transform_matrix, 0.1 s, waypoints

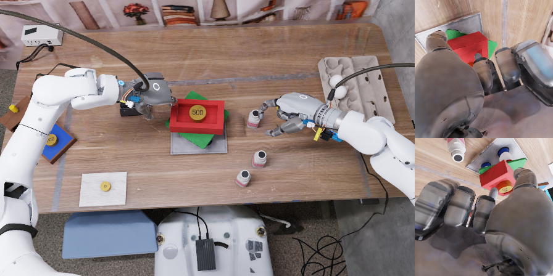R 465 -164 216, -10 49 -87, -98 -21 0, 39, tips -53 -139 232, -49 -187 233, -19 -137 131, 1 -142 128, 18 -151 119. L 557 147 170, 28 20 -94, 58 -82 0, 59, tips -85 130 223, -86 201 223, -42 139 132, -21 145 131, -2 149 119. Camera 102 24 1036, 37 -2 -93, -6 -100 0
right matrix: 0.186 -0.977 -0.104 0.465 -0.848 -0.213 0.485 -0.164 -0.496 -0.002 -0.868 0.216; gripper: 0.039; thumb: -0.053 -0.139 0.232; index: -0.049 -0.187 0.233; middle: -0.019 -0.137 0.131; ring: 0.001 -0.142 0.128; little: 0.018 -0.151 0.119
left matrix: 0.766 0.579 0.279 0.557 0.544 -0.815 0.198 0.147 0.342 0.001 -0.940 0.170; gripper: 0.059; thumb: -0.085 0.130 0.223; index: -0.086 0.201 0.223; middle: -0.042 0.139 0.132; ring: -0.021 0.145 0.131; little: -0.002 0.149 0.119

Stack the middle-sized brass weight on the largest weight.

right matrix: 0.182 -0.978 -0.102 0.466 -0.846 -0.208 0.490 -0.165 -0.501 -0.003 -0.866 0.216; gripper: 0.042
left matrix: 0.702 0.665 0.254 0.551 0.625 -0.747 0.229 0.199 0.341 -0.002 -0.940 0.168; gripper: 0.061; thumb: -0.085 0.131 0.223; index: -0.085 0.201 0.223
